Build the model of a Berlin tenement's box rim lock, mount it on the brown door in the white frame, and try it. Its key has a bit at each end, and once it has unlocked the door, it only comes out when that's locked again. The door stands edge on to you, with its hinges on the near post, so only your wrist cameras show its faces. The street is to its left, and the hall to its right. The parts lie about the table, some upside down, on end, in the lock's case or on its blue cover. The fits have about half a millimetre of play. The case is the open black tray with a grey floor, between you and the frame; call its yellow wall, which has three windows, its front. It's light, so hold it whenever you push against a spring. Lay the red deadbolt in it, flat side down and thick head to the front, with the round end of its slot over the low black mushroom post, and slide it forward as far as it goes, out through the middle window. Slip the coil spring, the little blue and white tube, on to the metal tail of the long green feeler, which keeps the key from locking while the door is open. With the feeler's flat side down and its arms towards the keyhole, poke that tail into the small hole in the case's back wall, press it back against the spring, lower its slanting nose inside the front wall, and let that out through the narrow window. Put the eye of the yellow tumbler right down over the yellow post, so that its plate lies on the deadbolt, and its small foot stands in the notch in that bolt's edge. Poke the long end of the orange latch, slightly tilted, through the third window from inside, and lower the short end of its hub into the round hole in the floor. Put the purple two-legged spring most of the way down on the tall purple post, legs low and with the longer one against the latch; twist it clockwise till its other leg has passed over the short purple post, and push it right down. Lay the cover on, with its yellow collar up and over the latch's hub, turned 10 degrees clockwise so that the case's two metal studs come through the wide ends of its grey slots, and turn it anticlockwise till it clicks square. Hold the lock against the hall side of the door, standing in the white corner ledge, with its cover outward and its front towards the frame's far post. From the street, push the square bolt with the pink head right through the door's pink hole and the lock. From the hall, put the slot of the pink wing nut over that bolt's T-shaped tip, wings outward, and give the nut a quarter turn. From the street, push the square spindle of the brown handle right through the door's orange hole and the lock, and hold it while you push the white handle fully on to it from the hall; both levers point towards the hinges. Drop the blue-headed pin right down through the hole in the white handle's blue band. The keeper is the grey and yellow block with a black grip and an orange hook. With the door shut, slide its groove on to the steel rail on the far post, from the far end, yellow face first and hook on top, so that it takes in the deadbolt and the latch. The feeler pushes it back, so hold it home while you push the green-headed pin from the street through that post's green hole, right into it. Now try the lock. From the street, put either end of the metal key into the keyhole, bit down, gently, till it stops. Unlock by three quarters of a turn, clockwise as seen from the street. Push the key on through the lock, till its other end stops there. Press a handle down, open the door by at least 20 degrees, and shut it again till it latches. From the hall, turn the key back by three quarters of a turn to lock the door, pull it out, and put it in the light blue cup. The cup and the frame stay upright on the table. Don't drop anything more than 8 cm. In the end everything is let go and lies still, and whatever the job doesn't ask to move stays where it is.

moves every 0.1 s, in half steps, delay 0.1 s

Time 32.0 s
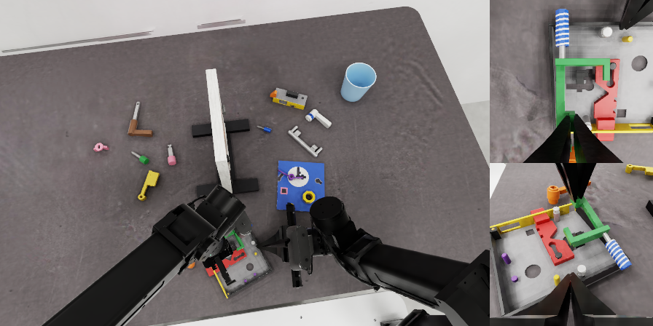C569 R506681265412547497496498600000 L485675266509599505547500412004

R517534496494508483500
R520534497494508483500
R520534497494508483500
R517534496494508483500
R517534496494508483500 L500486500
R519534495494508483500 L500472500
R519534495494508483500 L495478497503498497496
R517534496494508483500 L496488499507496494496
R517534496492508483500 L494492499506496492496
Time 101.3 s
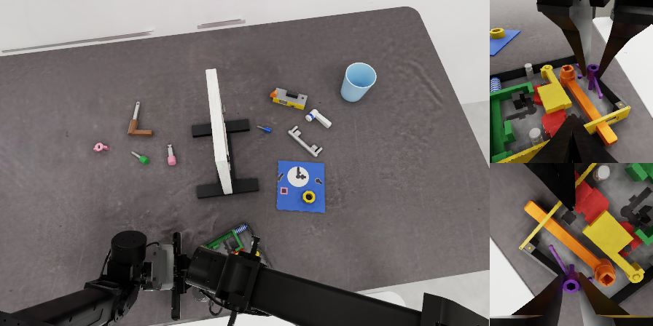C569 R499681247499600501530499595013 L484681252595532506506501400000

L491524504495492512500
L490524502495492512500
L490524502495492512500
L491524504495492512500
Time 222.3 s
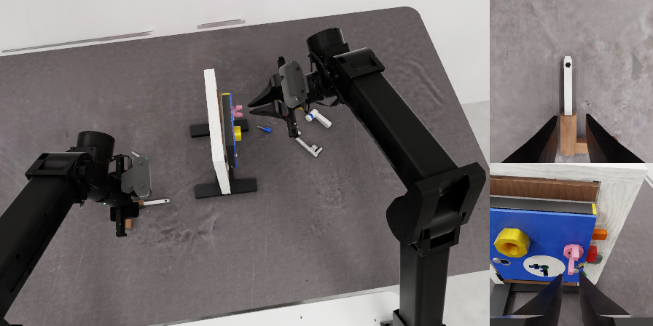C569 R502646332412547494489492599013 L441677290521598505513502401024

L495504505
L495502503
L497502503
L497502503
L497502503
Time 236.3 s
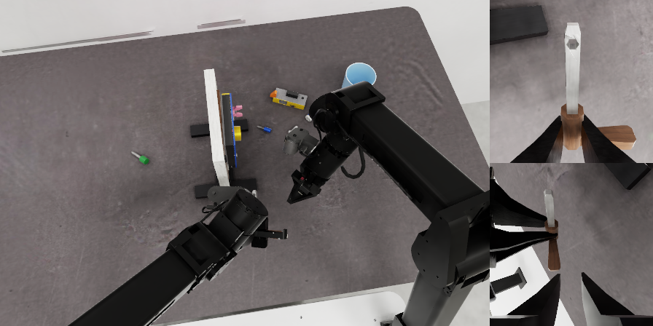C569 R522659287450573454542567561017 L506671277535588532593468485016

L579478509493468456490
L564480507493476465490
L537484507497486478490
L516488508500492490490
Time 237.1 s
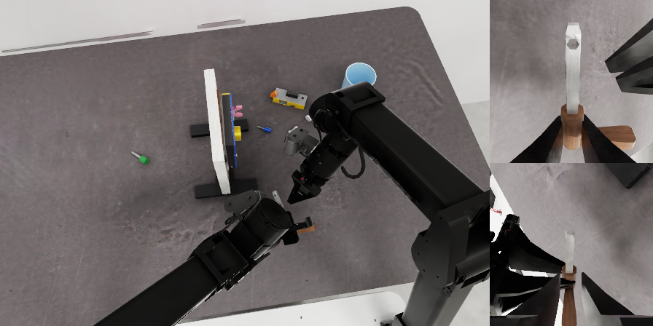C569 R523660287451574454543567561017 L523669277552577536580441510017

L502492508
L501494506
L501496504
hold
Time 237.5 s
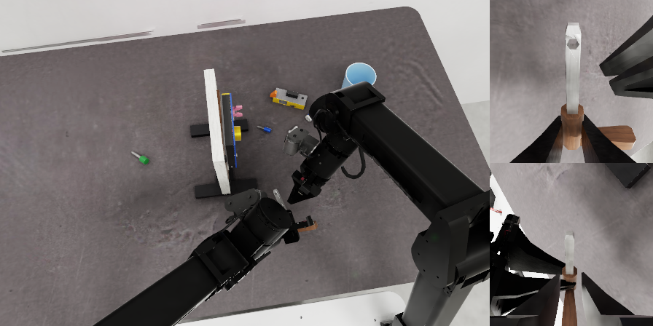C569 R523660287451574453543567561017 L524668278553576537580440509017

hold
hold
R491512490
R483524480500498500500
R480526484
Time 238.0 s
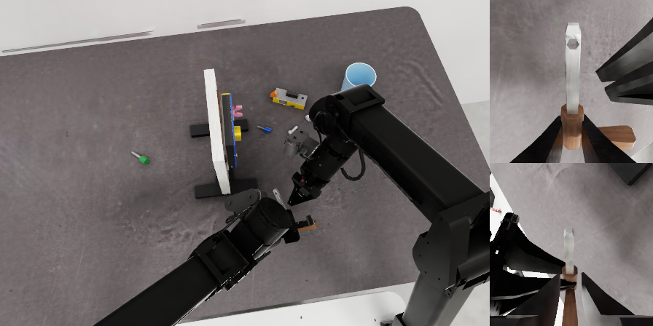C569 R523660286451574453543567560017 L524668278553576538580440509017

R481520490
R487512497
R489506497
R492502500
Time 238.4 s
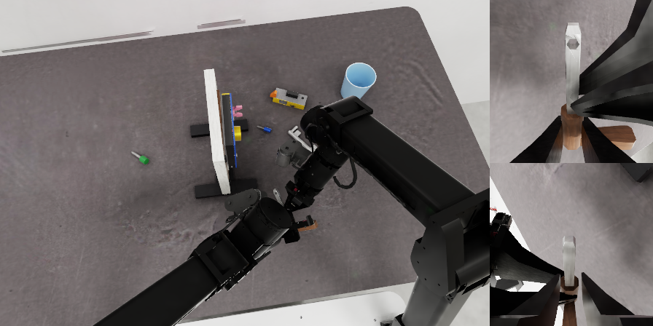C569 R520664283452574453543567561017 L524668278553576538580440509017

R492500500
R494498501499500504482
R494498501499500504482
R496500501500500502493
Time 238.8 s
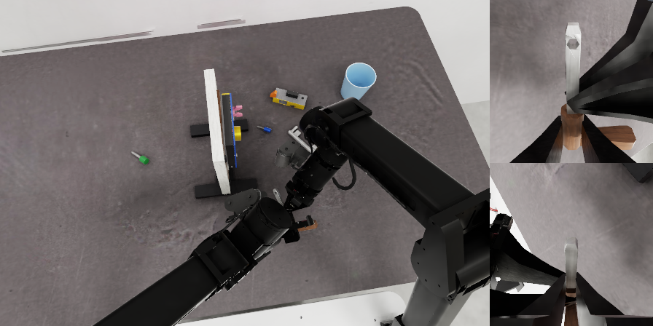C569 R520665282452574453543567561007 L524668278553576538580440509017

R496500501500500502493
R496500501500500502493
R496500501
R496500501
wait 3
L500500500
hold
L500500500500500500514
L500500500500500500511
L500500500500500500508
R504502499
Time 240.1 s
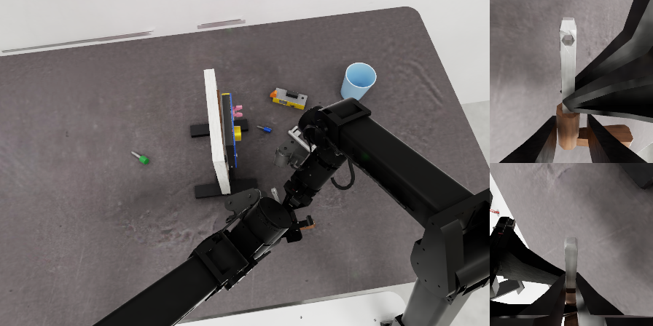C569 R519664283450573453541567561007 L524668278553576538580440509027

R506502499
R506502499
R504502501 L488486495
R504502499 L480474486
L473466482
L471470482
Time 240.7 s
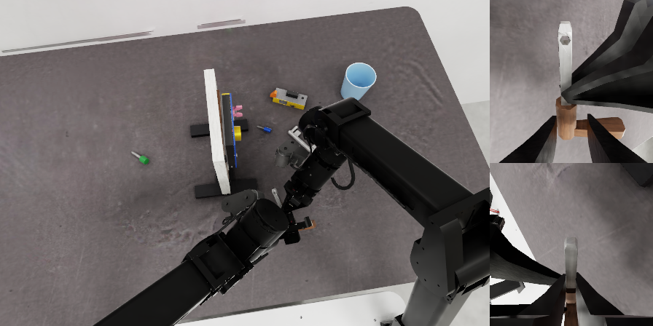C569 R519665282451573453542567561007 L522664277553576538579440509027

R504500507493520496493 L461482477507520504500
R508498515484538492493 L454492470515540509500
R510492524472562488493 L459498477531558509500
R509490527466576488493 L469500483545568505500
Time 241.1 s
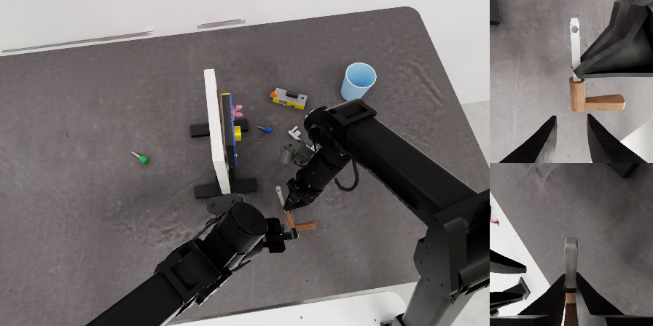C569 R521665284448573456554569549007 L515660273557574535581441493027

R509488529458584490493 L486502501560570502500
R510488531456584490493 L498500517572568499500
R510488524450582490493 L503498522578564499500
R509490518445580487493 L503494522580560499500
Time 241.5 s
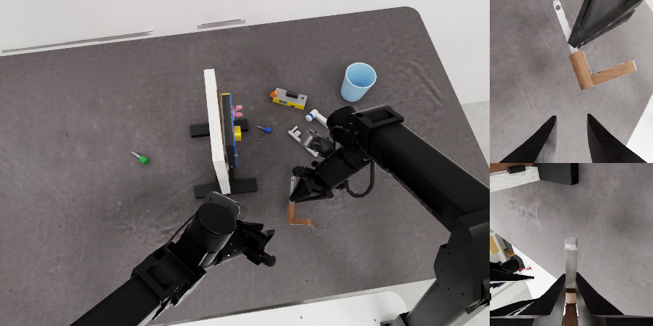C569 R524665289436569466572569505007 L511662272568565533571451449027

R501494506438574482493 L504494517572550501500
R497496497435568479493 L501496512562540501500
R491502482433562471493 L513502511543526500500
R487506472431556463493 L524508513527516500500
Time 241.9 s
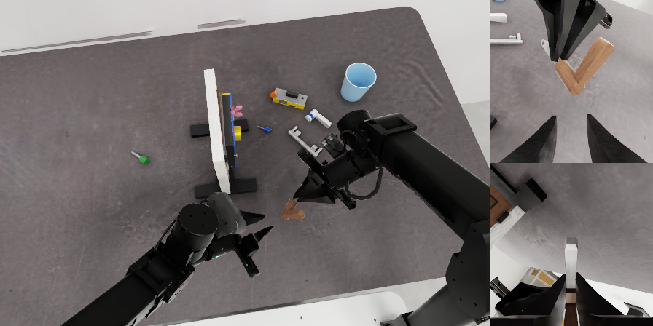C569 R526665290431567473569550448007 L511661276579550535549482415027

R487510470439548463493 L518508506512510499500
R491510471448542463493 L509500502506506499500
R497508478459534469493 L504498499
R498506482469526475493
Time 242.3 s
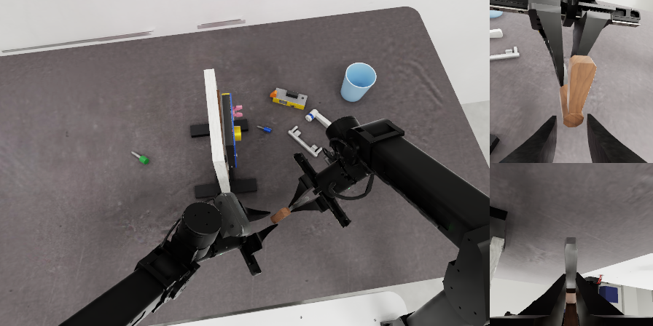C569 R523667285438571467553506415007 L514662277581546535543492410027

R501502489482516484493
R501500494492508492493
hold
hold
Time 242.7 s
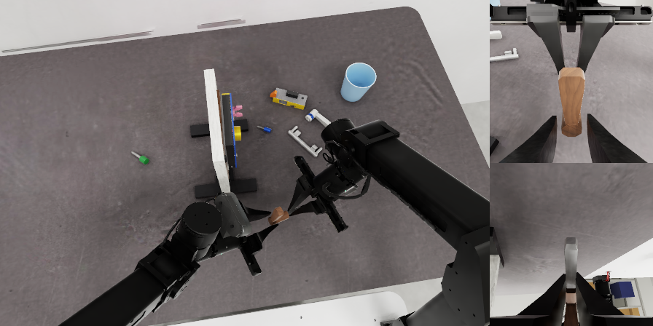C569 R523668283440572464545493411007 L514662277582546535543493410027

hold
hold
hold
hold
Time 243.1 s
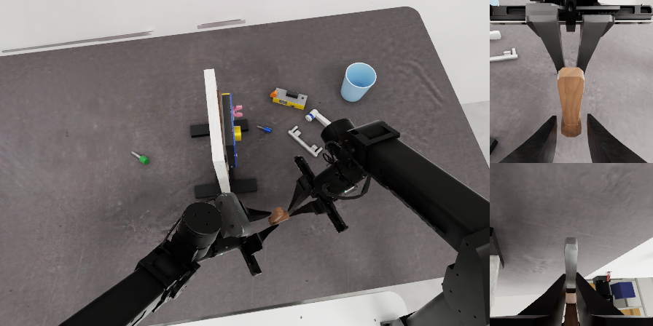C569 R523668283441572465544492411007 L514662277582546535542492410027

hold
L514510507
L528518514496500501500
L530516513
L521508511
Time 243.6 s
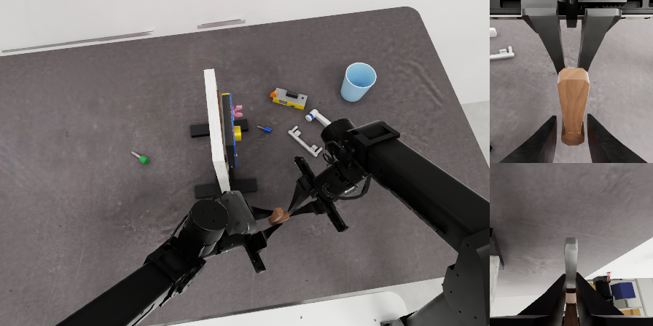C569 R523668283441572465544492411007 L517665278582547533542491409027

L515504509
L510502508
L505500505
L503500503
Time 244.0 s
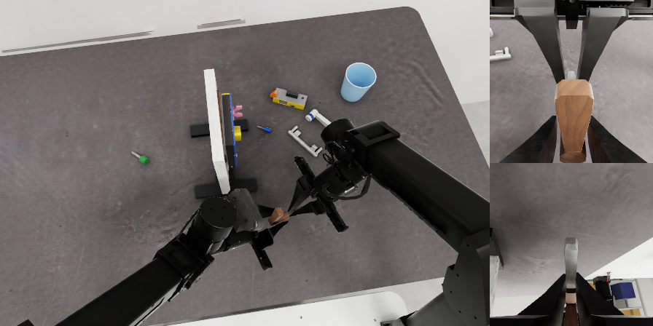C569 R523668283441572465544492411007 L520666279582547533542491410027

L501498504502498500473
L501500504500498500473
L501500504500498500484
L500500502500498500484
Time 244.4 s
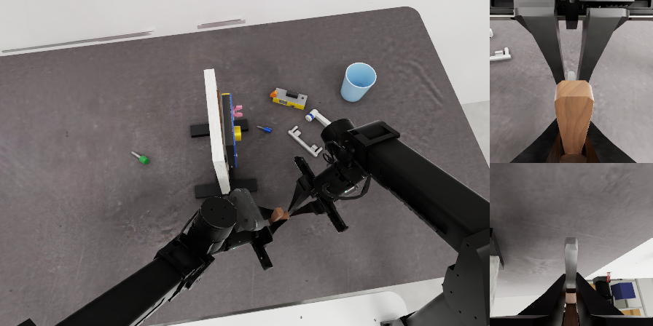C569 R524668283441573465544492411007 L520666280582547533542491410016

L500500502500498500484
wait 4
R500500500
hold
R502500500500500500514
R500500500500500500509
R500500500500500500506
hold
hold
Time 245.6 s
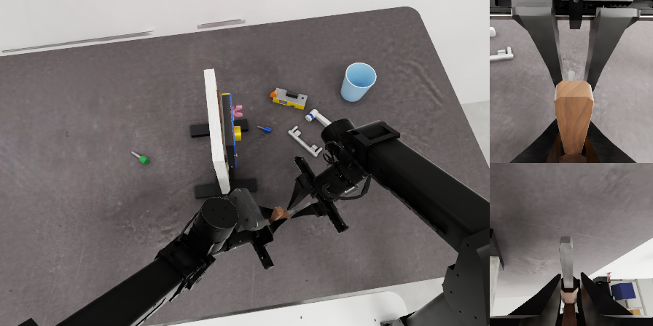C569 R524668283441573465544492411016 L520667280581547535543491410016

hold
R512488505
R521476511
R529468516
R530468513
R526470529519490503500
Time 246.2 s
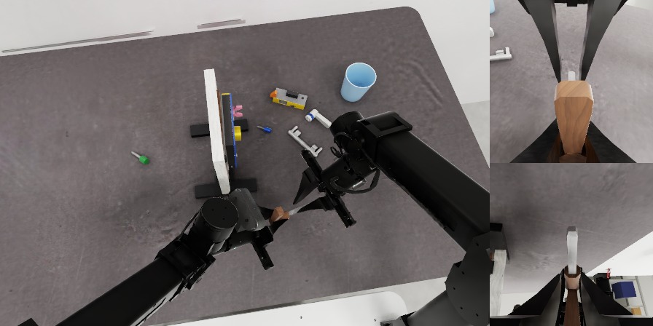C569 R527663285440572465543493410016 L520666280582547534543491410016

R521472544540482511500
R523464568565470515500
R529456584580464517500
R531474593590460513500 L501472506513510495490
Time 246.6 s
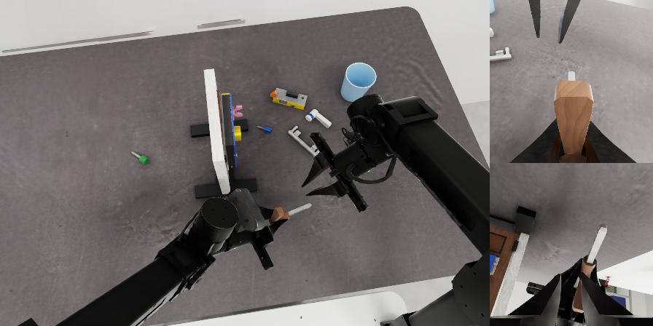C569 R531656295437575478553521418016 L520666280582547534542491410016

R534496597593460508500 L503444512527520491490
R535528601596458503500 L500408516546532487490
R536546602598458498500 L498388517560538483490
R539556598599456492506 L487382514568540485490
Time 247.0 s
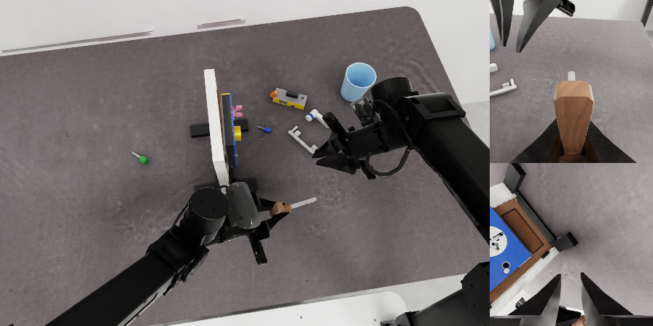C569 R536655309434575501564557449016 L520658282587538531532502405016

R540556597600458488506 L479382507573540486490
R545552590600460481507 L462390512575532486490
R548544585601462477500 L446400515575526486490
R550534576601464469500 L423420531569514489490
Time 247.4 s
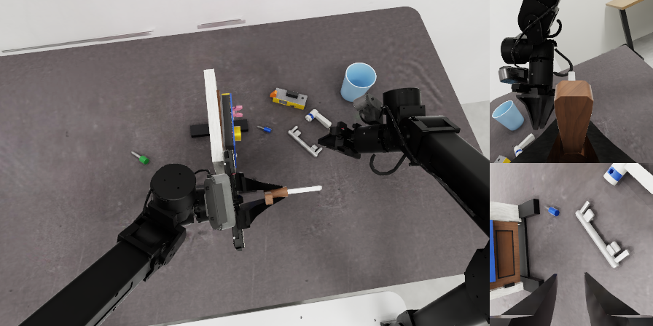C569 R544667324434569530574566512024 L515634286597514520511547412016

R554528569601466465500 L414434534564508492490
R554518559597468460500 L406456536555500497490
R556512550596470456500 L401466535549496496490
R540516544579476462500 L395476532543492500490
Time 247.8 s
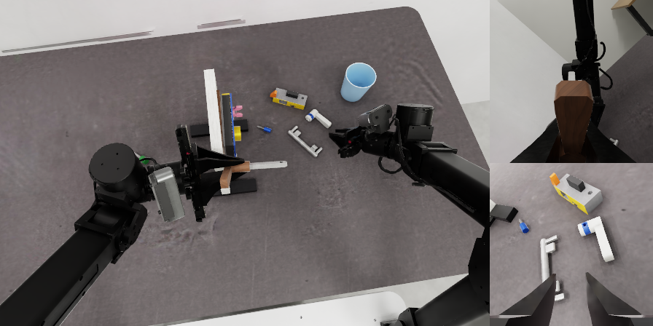C569 R553674333438557553576530557025 L497622293598501520512577438016

R524522539562482468500 L392484531542490502490
R502528533536490481500 L394502530541488506490
R491530531518498491500 L394512530544488510490
R491518521510500498500 L411542539543488514490
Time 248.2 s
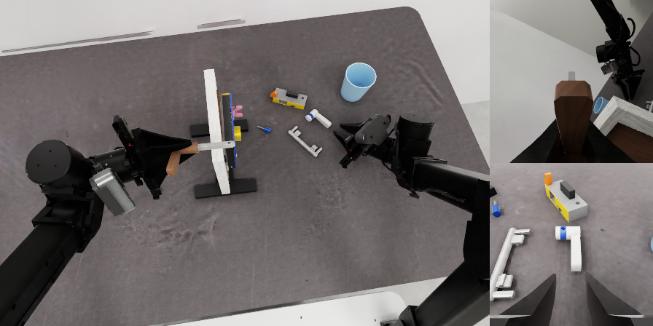C569 R557679338440549563572499569025 L478619299597496526514591461016

R499504513506500499500 L428566549541488517490
R502494510 L458586554533490517490
R502496508 L476596553529490516490
R503498505 L495588545524492515490
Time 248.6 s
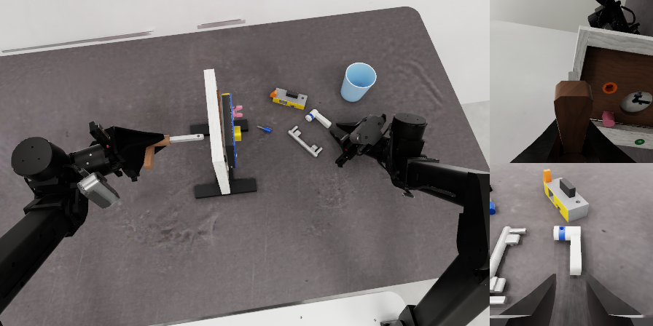C569 R556682340440548564572497570025 L464630308595497532507599488016

R503498505 L505576538519492512490
R503500505 L523540525510494508490
R501500504 L537518516
L527504508
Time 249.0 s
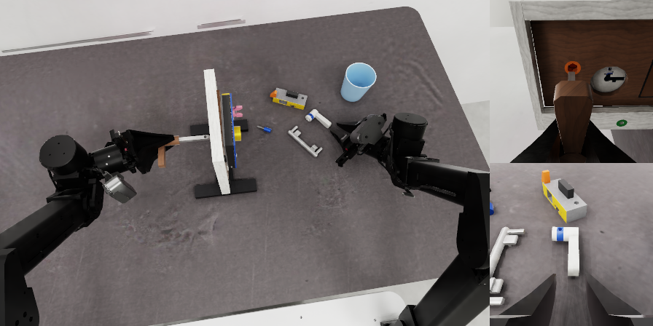C569 R556682340440548564572496570025 L466643314594500534499600502016

L508508506494498499490
L497510505494496499490
L499510504494498499490
L499510502493498498490
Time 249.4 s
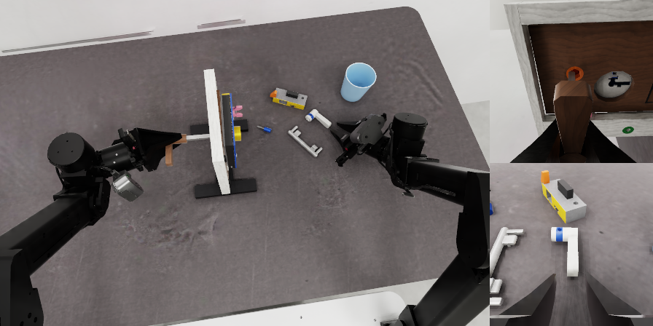C569 R556682340440548565572496569025 L468643315594500534499600504016

L499510502493498498490
L499506502494498499490
L499504502
hold
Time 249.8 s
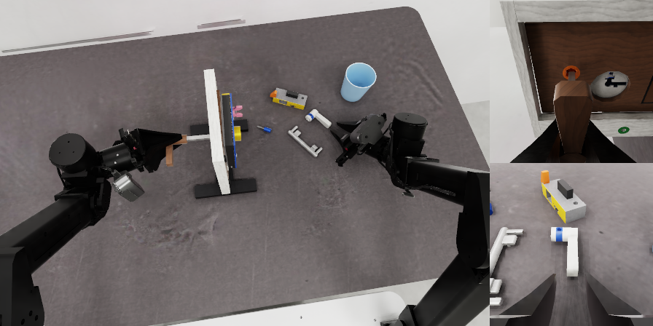C569 R556682340440548565572496569025 L468644315594501534499600501016

hold
hold
R489510513500502502500
R478520528499502502500
R478518526
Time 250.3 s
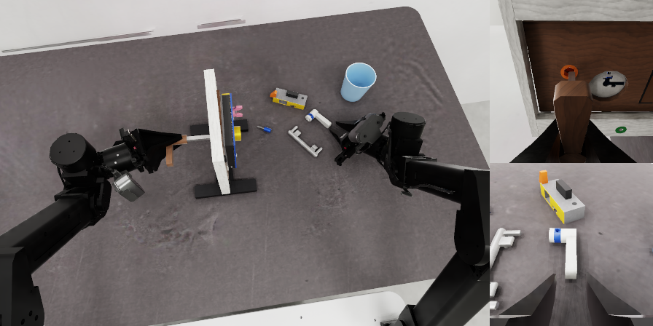C569 R556682341441547565572495569025 L468645315594501535499600500017

R484510518
R492506510
R493506506
R497504503
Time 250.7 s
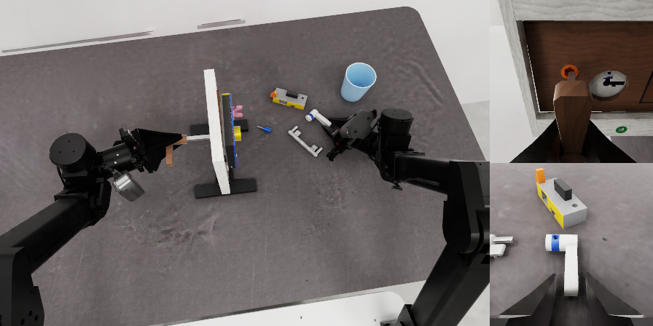C569 R552685345441548565572496569025 L468644315594501535499600500017

hold
R500500500499502502474
R500500500499502502474
R500500500498500500488
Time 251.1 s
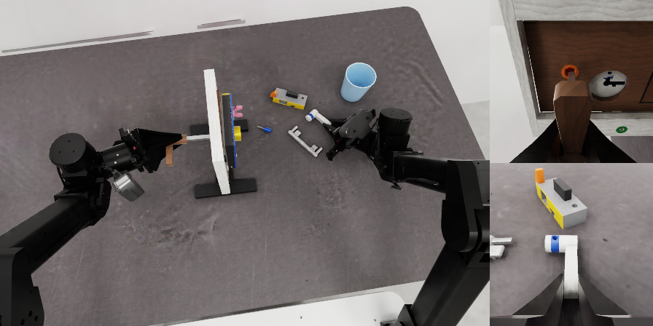C569 R551685346441547565572496569011 L468644315594501535499600500017

R500502498498500500490
R500502498498500500490
R500500500500500500490
hold
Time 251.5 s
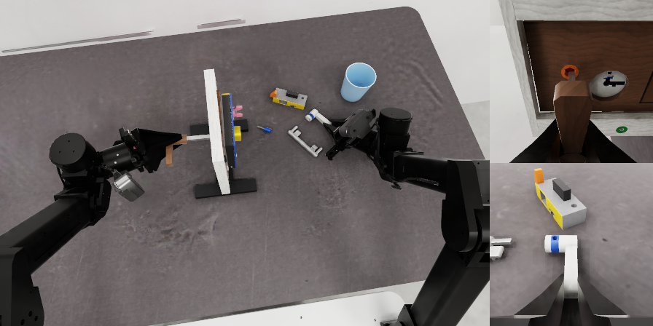C569 R551685346441548565573497569010 L468644315594501535499600500017

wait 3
R500474498
R500446498
R503412497491514496490
R505394497482530492490
R468416479477538489490
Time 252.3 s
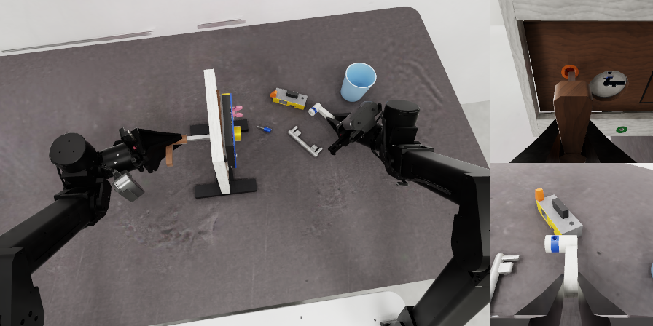C569 R552674345445551566576498565010 L468644315594501535499600500017

R429446464477538489490
R408472451482536492490
R411472450488536495490
R423464447499536496490
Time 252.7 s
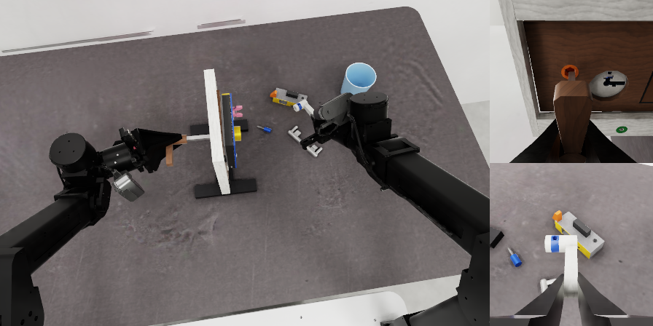C569 R537664339463562569588498548010 L468644315594501535499600500017

R427460440504536499490
R436452433509536502490
R441446428514536505490
R453442425516534508490
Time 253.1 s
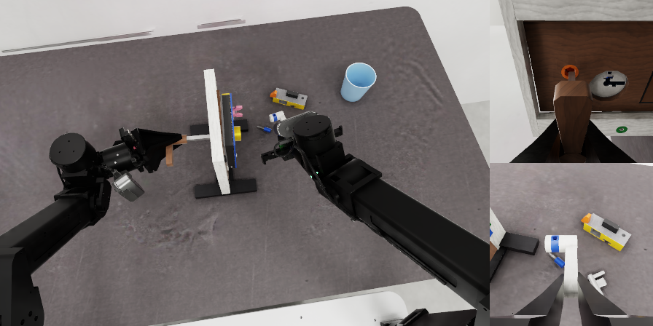C569 R521656326478561576595495531010 L468644315594501535499600500017

R460440421521532509490
R468448436519528510490
R469456450515522509490
R470472477510516506490
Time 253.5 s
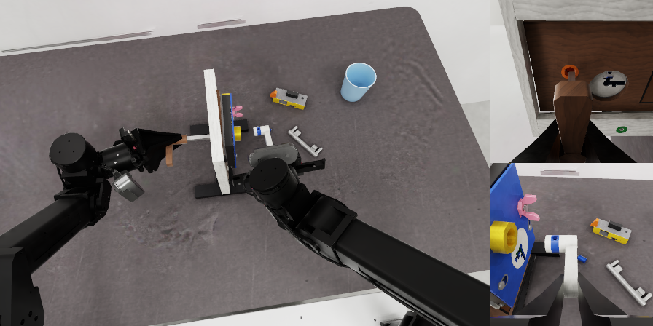C569 R511647312487551585599497517010 L468644315594501535499600500017

R465480492507510504490
R482492500502506501490
R498494500
R507492502
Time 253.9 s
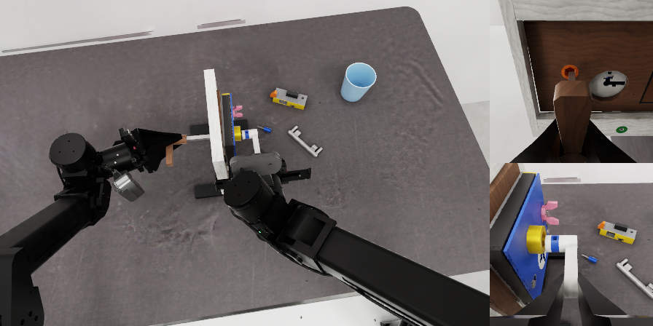C569 R505645309490549587599499513010 L468644315594501535499600500017

R505492503
R505492503
R505492503
R503492503
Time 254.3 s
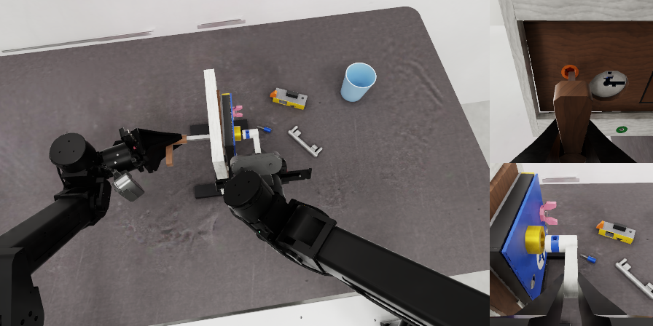C569 R505645309490549587599498512010 L468644315594501535499600500017

R502494501
R502496501
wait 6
R494500499502502500490 L502498501
R489500497502506501490 L503498505500504500490
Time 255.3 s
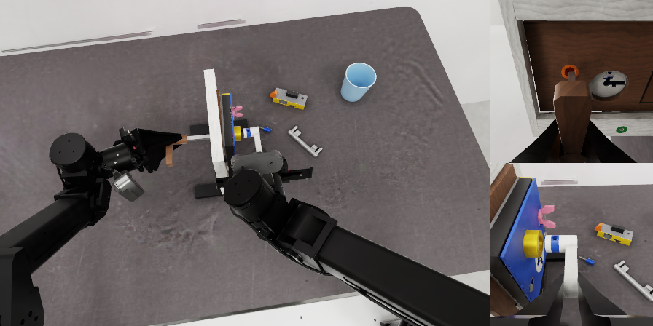C569 R505644310491548587599498511010 L468644315594501535499600500017

R489502497 L503498503
R491506498 L505502503
R492504500 L507506502498506499490
R494504499 L504506501
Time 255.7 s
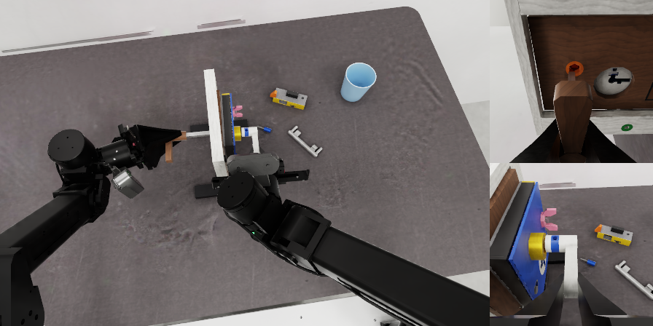C569 R504644309493547588600499508010 L468643316594501534499600501017

R496504499 L503506497
R498504499 L503504497
R498504499 L503506497
R498506499 L503506497
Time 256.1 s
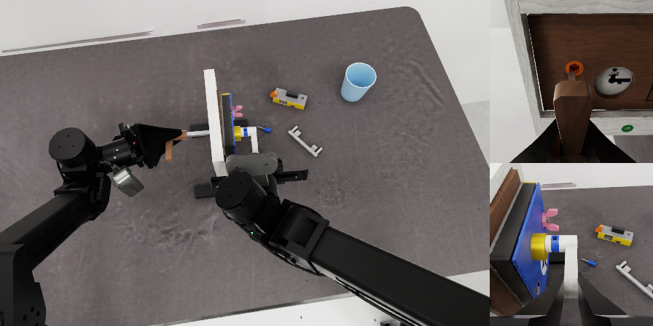C569 R504644309493547588600499508010 L468643317594500533499600501017

R498504499 L501504498
hold
L502502500
L504502499
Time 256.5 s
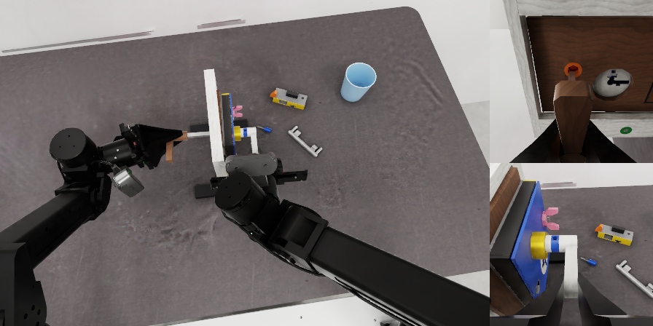C569 R503644309493547588600499508010 L468643317595500532500600501017

hold
hold
hold
hold
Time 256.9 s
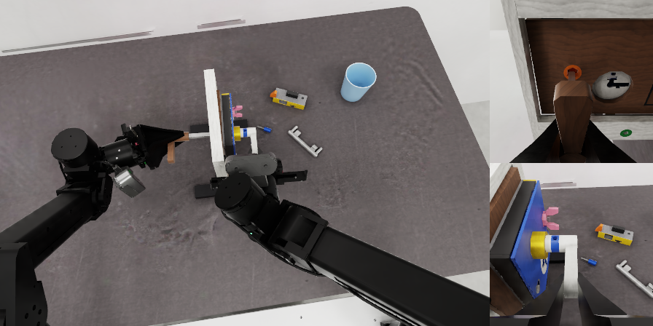C569 R503644309493547588600499508010 L469644316595500532500600501017

hold
L498502500
L500502500
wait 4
L506502501
L511500501
L513500503
L515500502
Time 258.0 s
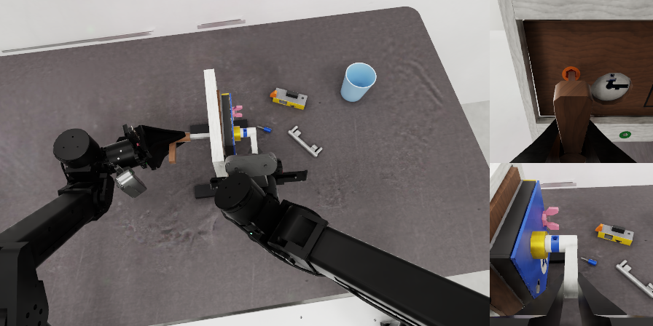C569 R503644309493547588600499508010 L470644316595500532500600501017

L515500502
L513498503
L515498502
L516500504
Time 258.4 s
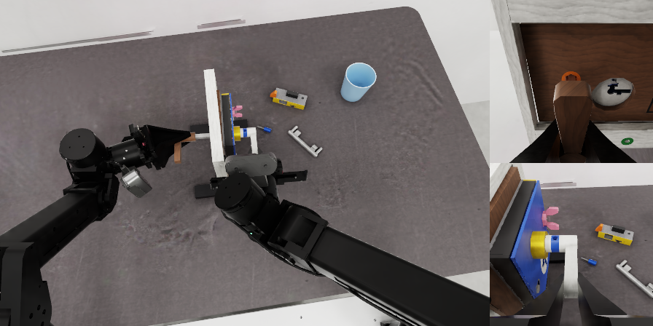C569 R503644309493547588600499508010 L472644316595500532500600501017

L515500502
L515500502
L515500502
L513500503
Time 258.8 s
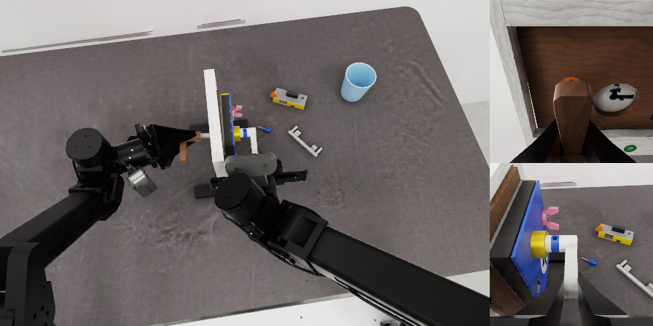C569 R503644309493547588600499508010 L475644317595500532500600501017

L513500503
L515500502
L515500502
L515500502
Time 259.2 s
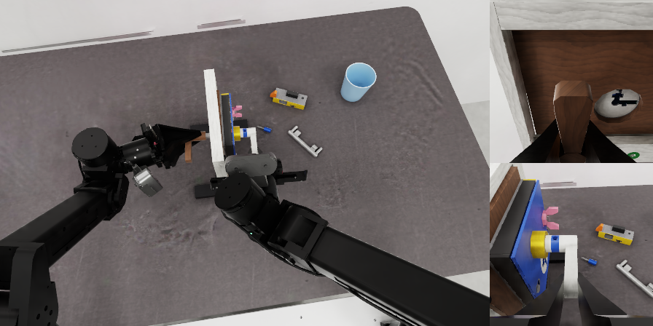C569 R503644309493547588600499508010 L478644317595500532499600501017

L517500502
L515500502
L515500502
L515500502
